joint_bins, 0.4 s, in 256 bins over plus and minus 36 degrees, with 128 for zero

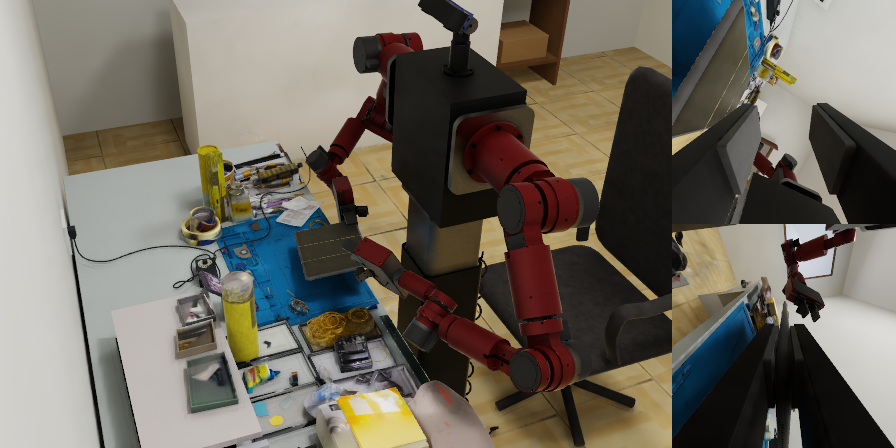R joints 93 -62 43 85 144 -47 -30, 193 -142 86, 19 98 10, 11 -13 99, 7. L joints -97 -48 164 -117 127 9 93, 285 99 192, 36 -93 -8, 51 13 85, 36. Camera 834 1470 1276, -29 -77 -56, -94 35 0

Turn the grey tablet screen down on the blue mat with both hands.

118 126 116 106 153 135 69 0 128 128 128 128 128 128 128 119
